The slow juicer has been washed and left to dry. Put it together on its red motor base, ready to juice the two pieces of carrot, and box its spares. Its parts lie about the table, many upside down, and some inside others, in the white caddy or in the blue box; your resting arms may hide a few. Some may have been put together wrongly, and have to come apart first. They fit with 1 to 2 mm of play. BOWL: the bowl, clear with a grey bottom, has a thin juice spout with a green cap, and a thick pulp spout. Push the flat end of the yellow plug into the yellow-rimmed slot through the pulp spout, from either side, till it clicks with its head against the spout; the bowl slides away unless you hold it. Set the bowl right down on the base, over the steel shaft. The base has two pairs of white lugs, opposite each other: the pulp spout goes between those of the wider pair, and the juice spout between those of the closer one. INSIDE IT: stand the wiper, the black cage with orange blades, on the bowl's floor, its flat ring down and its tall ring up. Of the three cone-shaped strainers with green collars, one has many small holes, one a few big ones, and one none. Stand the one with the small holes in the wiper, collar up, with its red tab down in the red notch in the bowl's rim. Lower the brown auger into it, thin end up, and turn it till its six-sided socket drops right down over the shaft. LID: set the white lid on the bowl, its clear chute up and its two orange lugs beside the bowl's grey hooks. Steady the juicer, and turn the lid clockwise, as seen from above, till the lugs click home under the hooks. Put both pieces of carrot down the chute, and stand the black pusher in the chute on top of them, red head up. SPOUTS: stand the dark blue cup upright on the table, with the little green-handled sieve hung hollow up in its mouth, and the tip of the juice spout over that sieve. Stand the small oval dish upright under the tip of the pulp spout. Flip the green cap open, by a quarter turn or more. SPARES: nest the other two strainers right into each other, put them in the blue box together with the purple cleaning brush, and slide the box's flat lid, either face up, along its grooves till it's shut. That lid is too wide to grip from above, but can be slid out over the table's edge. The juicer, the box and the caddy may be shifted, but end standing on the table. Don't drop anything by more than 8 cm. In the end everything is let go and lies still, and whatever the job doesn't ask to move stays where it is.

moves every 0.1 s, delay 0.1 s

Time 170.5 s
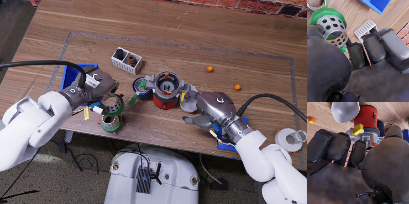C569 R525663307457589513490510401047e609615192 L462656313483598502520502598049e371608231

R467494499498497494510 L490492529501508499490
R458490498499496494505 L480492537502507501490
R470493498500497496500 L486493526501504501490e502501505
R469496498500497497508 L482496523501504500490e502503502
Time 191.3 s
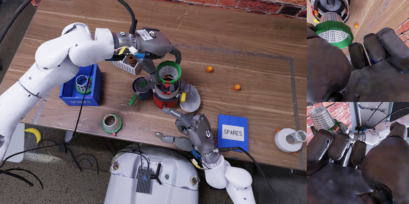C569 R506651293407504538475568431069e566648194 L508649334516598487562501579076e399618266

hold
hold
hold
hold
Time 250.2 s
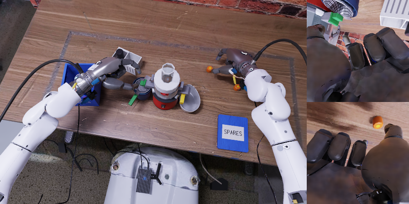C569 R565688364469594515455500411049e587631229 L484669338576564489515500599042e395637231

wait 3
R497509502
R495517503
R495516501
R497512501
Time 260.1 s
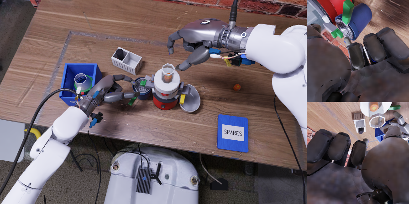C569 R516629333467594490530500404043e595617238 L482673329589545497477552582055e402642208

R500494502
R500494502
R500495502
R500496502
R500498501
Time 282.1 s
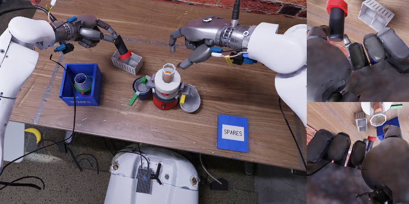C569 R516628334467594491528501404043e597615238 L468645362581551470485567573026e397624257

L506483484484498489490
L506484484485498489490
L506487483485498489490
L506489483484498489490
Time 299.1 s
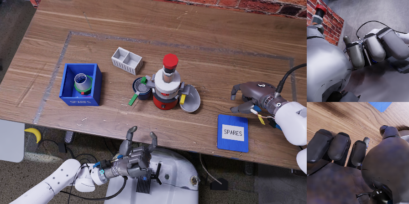C569 R572677316484598493471489405031e614606199 L490668290511420559592486463047e403643219

R513522492499507497500
R509518493499505497500
R505514495499503498500
R502512496499503499500e494512496
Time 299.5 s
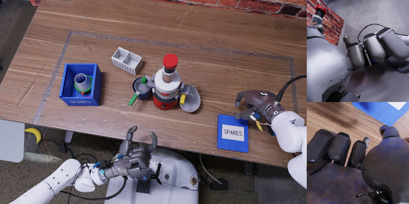C569 R577685313488599493462489408031e612610196 L490668290511420559592486463047e403643219

R502511497500503499500e493514496
R501510497500503499500
R502509497499503499500
R501509497499503499500
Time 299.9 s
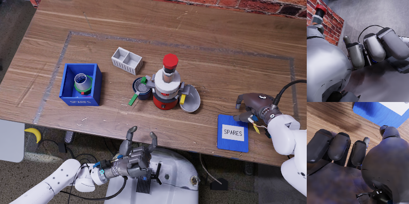C569 R579689313490599493458489410031e610613195 L490668290511420559592486463047e403643219

R501508498
R500507499500502499500
R501505499
R499503499
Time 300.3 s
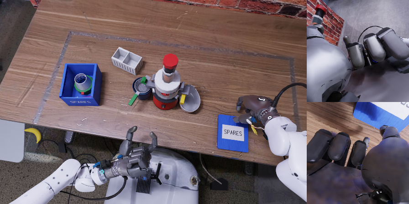C569 R580692312491599493455490411031e609615195 L490668290511420559592486463047e403643219

hold
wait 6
R499507499
R499513498
R498517497
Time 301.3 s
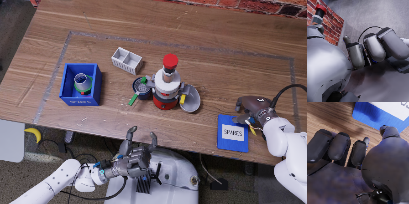C569 R579694312491599494455490411031e609616195 L490668290511420559592486463047e403643219

R499518498
R499515498
R499511499
R498507491
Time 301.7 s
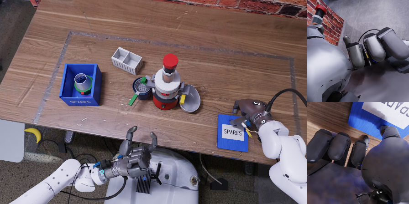C569 R579699312491599494455491411031e608618195 L490668290511420559592486463047e403643219

R497507481
R496507475
R495507473
R495507473
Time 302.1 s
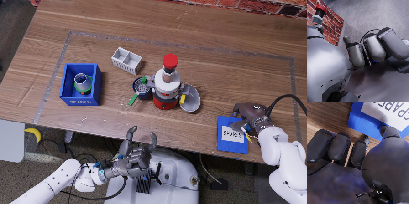C569 R578699307492600496455492411031e608617192 L490668290511420559592486463047e403643219

R495507473
R495507472
R495507472
R495507473497500500500
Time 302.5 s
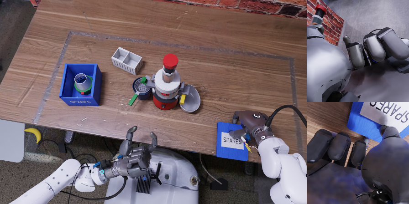C569 R577699300492600496455492411031e610613186 L490668290511420559592486463047e403643219

R495507473497500500500
R498500483
R500492494497500501500e499498494
R502485502e499501497
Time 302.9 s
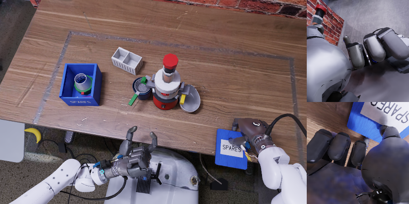C569 R576698293492599493455490411031e611610183 L490668290511420559592486463047e403643219

R503480509
R502487507
R501494503
R500498500
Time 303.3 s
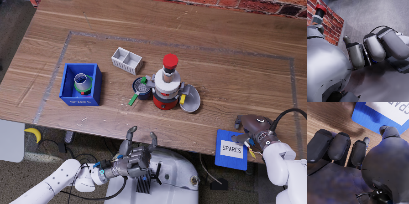C569 R576694295492599493455490411031e611610182 L490668290511420559592486463047e403643219

hold
hold
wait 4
R500498497498503504500
R500496494497506508500
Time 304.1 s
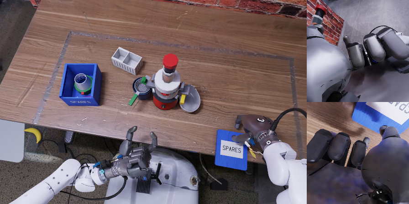C569 R576693294490599492454488412031e611610182 L490668290511420559592486463047e403643219

R504489487496509511500
R506485479495511513500
R509483475495512514500
R510484472494513514500
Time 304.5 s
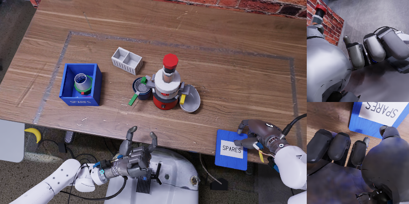C569 R576689288472595487447474419031e609609175 L490668290511420559592486463047e403643219

R512486472494513514500
R511487473495513514500
R513489474495513514500
R513491475494513515500
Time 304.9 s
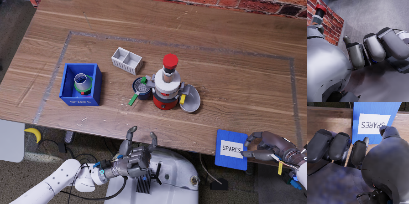C569 R579684276450585486442455433031e603610163 L490668290511420559592486463047e403643219

R514494477494513515500
R515497478494513514500
R515500479494513514500
R515502481494513514500
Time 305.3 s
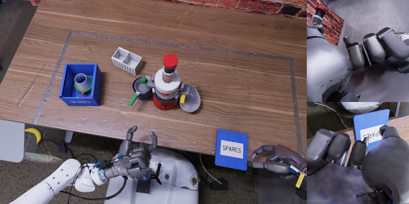C569 R583681267430571489444436447031e598612155 L490668290511420559592486463047e403643219

R515504483494513514500
R514506485494513515500
R514509488494513515500
R514511490493513514500
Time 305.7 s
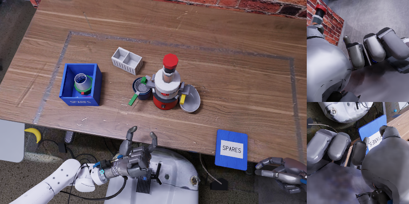C569 R587683260415553497452421463031e594615152 L490668290511420559592486463047e403643219

R513513493493513515500
R512515495494513515500
R511518498494513515500
R509520500494512515500
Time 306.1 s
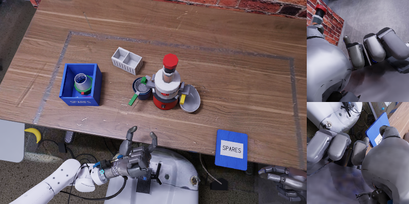C569 R592688257406534509465409479031e592619154 L490668290511420559592486463047e403643219

R507521503494512515500
R506521505494512514500
R503514504496508509500
R500511505497506508500
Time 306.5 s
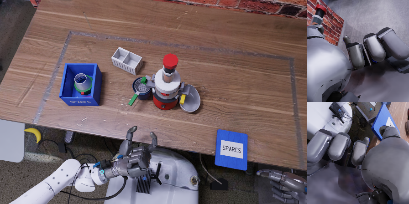C569 R594696257404517522481402491031e592623160 L490668290511420559592486463047e403643219

R499511506497506508500e503504511
R499512505496506508500e503503511
R500510503497504506500
R500507503498503504500
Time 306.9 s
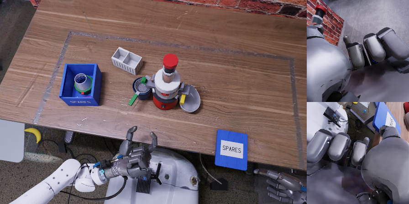C569 R594699259405507529491400496031e593625164 L490668290511420559592486463047e403643219

R498505504498503504500
R495504504498504505500
R494505504498504505500
R495505503498504504500
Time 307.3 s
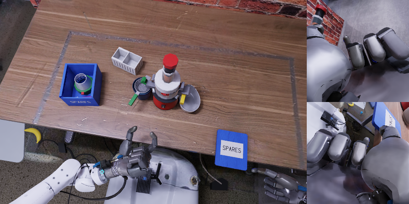C569 R593701260406502533497400499031e592627166 L490668290511420559592486463047e403643219

R498503502499502502500
hold
hold
hold
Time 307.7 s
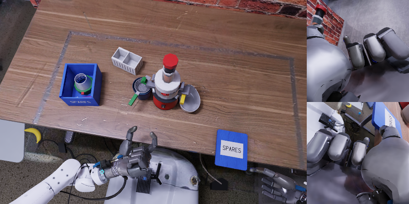C569 R592702261406500535500400500031e591628166 L490668290511420559592486463047e403643219

R490501504
R483501506
R484500505
R487500504
R488500504
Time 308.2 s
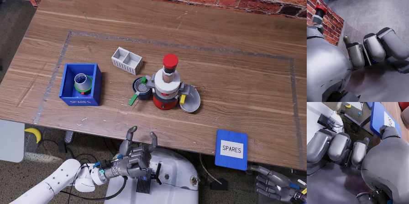C569 R588702263406500535500400500031e589629166 L490668290511420559592486463047e403643219

R488500503
R490501503
R491501502
R495501501
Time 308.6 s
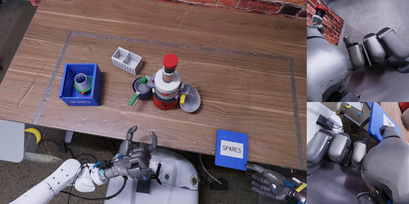C569 R584702264406500535500400500031e588631166 L490668290511420559592486463047e403643219

R495500501
R494501502
R492500503
R494500502
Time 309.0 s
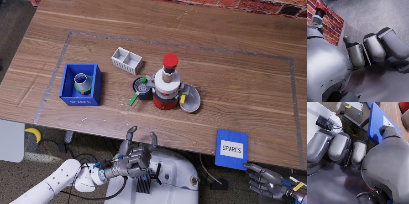C569 R582702265406500535500400500031e587631165 L490668290511420559592486463047e403643219

R497500501500499500470
R499501500500500500470
hold
hold
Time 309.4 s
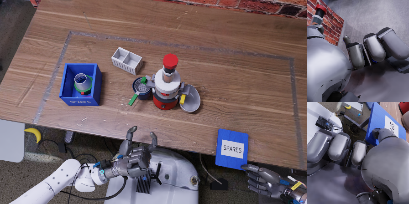C569 R580702265406500535500400500005e587631165 L490668290511420559592486463047e402643219

hold
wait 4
R499487498 L495499501503500504500
R497473496500499501498 L491497502505501509500
R490466492 L482495503506501511500
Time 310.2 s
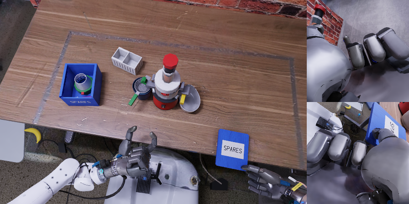C569 R580699265406500535500400500005e586631164 L489668290515419556592491463047e400642219

R485468487501499501498 L477493502506501511500
R481470484 L475494502506501511500
R488481490501499501498 L483496501504501507500
R486481491e498491486 L482495502504501508500
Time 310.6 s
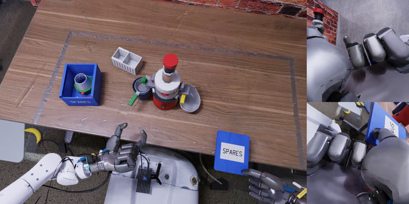C569 R574687260406499534501400500005e584628156 L481665291527417549592507461047e391635218

R481476489e496490482 L478493502505502510500
R477473485501498501498 L473492504507501511500
R485482490 L481495502505501508500
R483482492 L482495501504501508500
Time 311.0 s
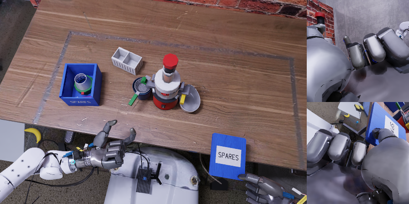C569 R567679256406497533503400499005e582625150 L473663293538418543589521461047e383628219

R477478492501499501498 L479493501505501510500
R472474491e492491484 L475491503506501511500
R481483493e498490488 L483495501504501508500
R481485493500499501498 L484495501504502508496
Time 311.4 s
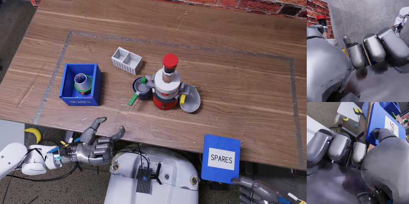C569 R559671253405496532504400497005e578623146 L465660294549421536585535461047e376620219

R475481494 L482494501505502510500
R469476496502499502498 L478492504506501512500
R480483498e499492492 L485495501504501508500
R479484499e502493494 L486496500504502508500
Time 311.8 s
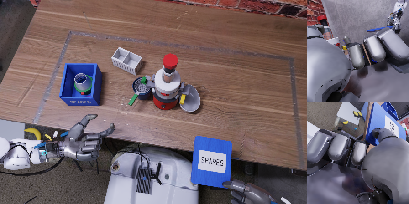C569 R549664251405493532506400497005e574623143 L459657295559425530579548463045e370611220

R475485498500499500498 L484494501505502510500
R467480500 L481492503506502511500e491479494
R478485502 L488496500504501508500e496493490
R478487504502498500498e505498501 L489495500504500507495
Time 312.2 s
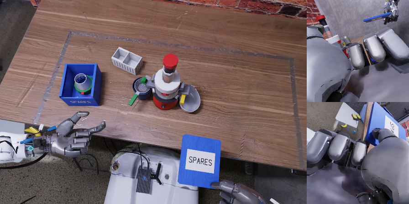C569 R539658251405493531507400496005e573623141 L453654296570432523571561465045e367602220

R473486506e507499503 L488494500504501509495
R466484506501498502498 L486494501505502511500
R477490504 L490496500504501508500e499500487
R476489508502498502498e511500506 L492497499504501508500e501506483
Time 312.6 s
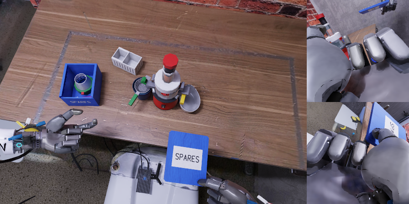C569 R529653253405492530507400496005e574623143 L448652297578440518562572468040e365597217

R471489512e519497508 L491493502505500508500
R465489511 L489490504507501510500
R475492507 L493495500504501507500
R475492511501498502498e524495513 L495495500504501507495e500501490
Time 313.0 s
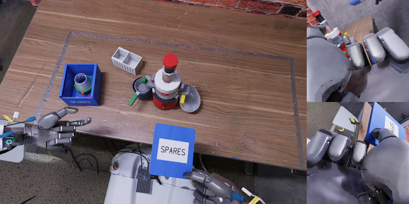C569 R519649257405491529508400495005e579624146 L445650298585449512552581473040e365596213

R471493516502498502498e531495521 L495496499505501509495e500501489
R465493515501497502498 L494491502506501509500
R474494510500497502498 L496494501504501506500
R476494514501498502498 L498497500504501507500
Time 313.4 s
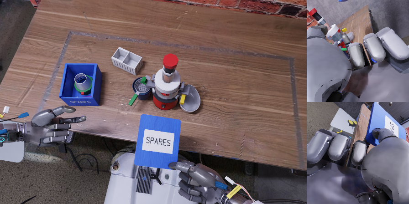C569 R509647263405489528510401494005e586625154 L443648298591459508542588478034e364595210

R474496521 L499497499505501510500
R469495523502498502498 L500494500506501511500
R477495515502497502498 L500495500504501507500
R479497517501498502498e505510531 L502496499504501506495
